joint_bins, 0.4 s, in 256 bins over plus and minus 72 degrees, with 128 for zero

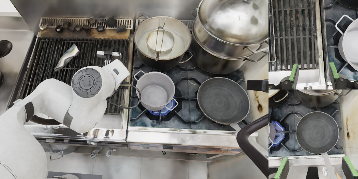R joints -3 -63 -8 -161 -3 126 -5, 348 -361 411, 47 1 -88, 0 -100 -1, 86. L joints 1 -28 -31 -163 -4 161 -24, 410 124 246, 44 0 -90, -1 -100 0, 53. Camera 71 -7 928, 43 6 -90, 7 -100 -3

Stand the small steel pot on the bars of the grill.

128 128 128 128 128 128 128 255 124 146 132 140 121 123 134 127
